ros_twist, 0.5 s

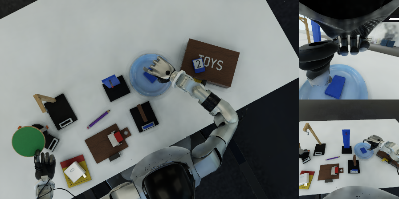R 346 -113 93, 15 26 -95, -85 -47 -26, 59, tips -11 -56 139, -12 -130 135, 5 -76 88, 19 -80 86, 30 -85 75. L 250 394 131, 94 -19 28, 30 7 -95, 7, tips 1 84 131, -2 105 131, 7 79 84, 22 81 85, 36 82 77. Camera 183 -22 1339, 6 -3 -100, -40 -92 0

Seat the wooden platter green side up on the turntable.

right_twist: {linear: {x: 0.023, y: -0.024, z: -0.057}, angular: {x: -0.02, y: 0.35, z: -0.18}}
right_gripper: {position: 0.063}
right_thumb: {thumb_x: 0.000, thumb_y: 0.000, thumb_z: 0.000}
right_index: {index_x: 0.000, index_y: 0.000, index_z: 0.000}
right_middle: {middle_x: 0.000, middle_y: 0.000, middle_z: 0.000}
right_ring: {ring_x: 0.000, ring_y: 0.000, ring_z: 0.000}
right_little: {little_x: 0.000, little_y: 0.000, little_z: 0.000}
left_twist: {linear: {x: 0.044, y: 0.003, z: -0.066}, angular: {x: 0.01, y: 0.25, z: 0.16}}
left_gripper: {position: 0.000}
left_thumb: {thumb_x: 0.000, thumb_y: 0.000, thumb_z: 0.000}
left_index: {index_x: 0.000, index_y: 0.000, index_z: 0.000}
left_middle: {middle_x: 0.000, middle_y: 0.000, middle_z: 0.000}
left_ring: {ring_x: 0.000, ring_y: 0.000, ring_z: 0.000}
left_little: {little_x: 0.000, little_y: 0.000, little_z: 0.000}
